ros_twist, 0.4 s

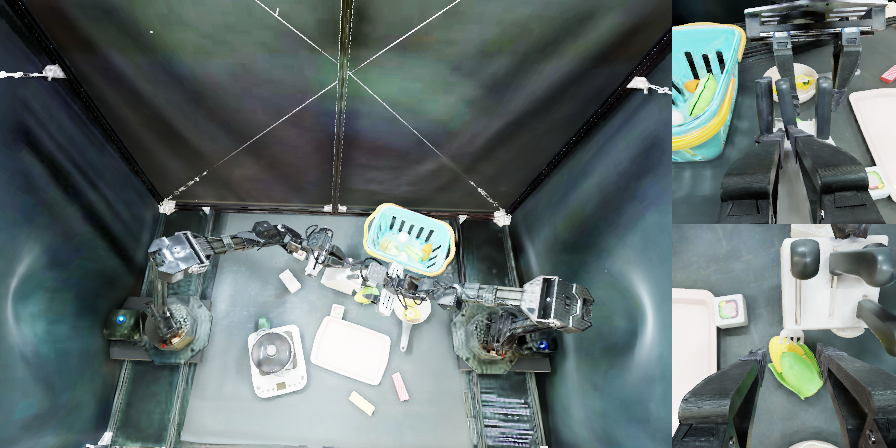R 123 -103 106, 20 63 -75, 95 -32 -1, 38. L 183 -41 149, -28 -91 -31, -96 30 -1, 2. Camera -212 12 1258, 43 -1 -90, 3 -100 3

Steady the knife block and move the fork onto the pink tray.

right_twist: {linear: {x: 0.010, y: 0.031, z: -0.040}, angular: {x: 0.00, y: 0.00, z: 0.00}}
right_gripper: {position: 0.037}
left_twist: {linear: {x: -0.004, y: 0.013, z: -0.053}, angular: {x: 0.00, y: -0.01, z: -0.01}}
left_gripper: {position: 0.002}
